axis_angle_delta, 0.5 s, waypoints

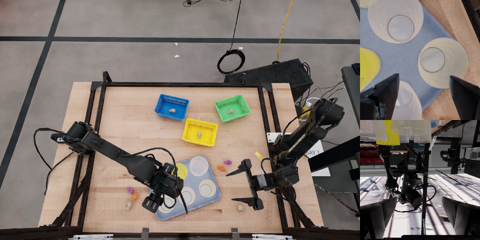R -198 -180 201, -16 99 2, -99 -16 -1, 79. L -211 67 131, -20 -22 -96, -89 45 8, 46. Camera -302 16 1030, 41 0 -91, 0 -100 1

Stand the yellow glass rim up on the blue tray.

right rotation: 0.45 -0.46 0.77 0.1; gripper: 8.0
left position: 0.3 0.6 0.9; rotation: -0.87 0.50 0.01 4.2; gripper: 6.1
